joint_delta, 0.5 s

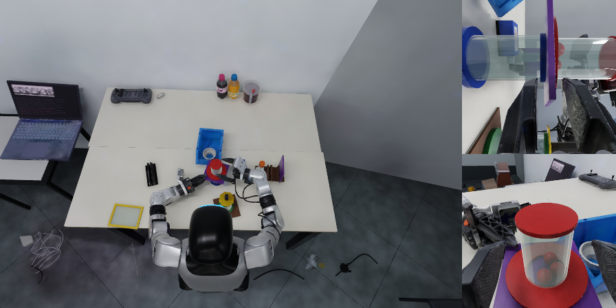R joints -44 -30 18 22 31 9 56, 367 -15 143, 32 94 -13, 95 -32 -2, 74. L joints -35 25 4 37 -90 67 -23, 341 58 89, 51 -86 -1, 1 -1 100, 21. Camera -102 -35 1129, 48 -2 -88, 0 -100 2

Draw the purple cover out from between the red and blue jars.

R483531517523481494479502 L500500500500500500500501
